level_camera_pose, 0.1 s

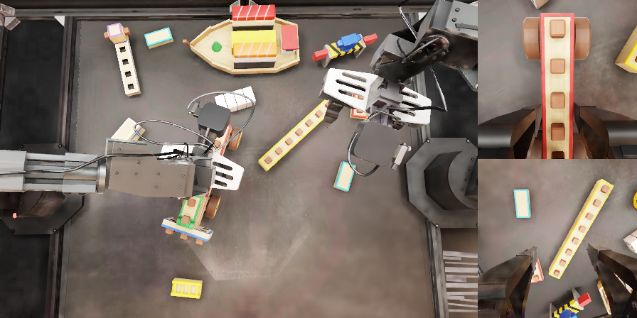R 186 495 118, -8 97 -25, -95 0 31, 54. L -60 620 67, 11 97 21, 95 -4 -31, 31. Camera 697, 0 99 13, 100 0 0
R547624280492597475405500531054 L485655267511597521595496469031

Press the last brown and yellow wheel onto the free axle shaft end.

R547624280492597475405500531053 L485657267510597521595497470000
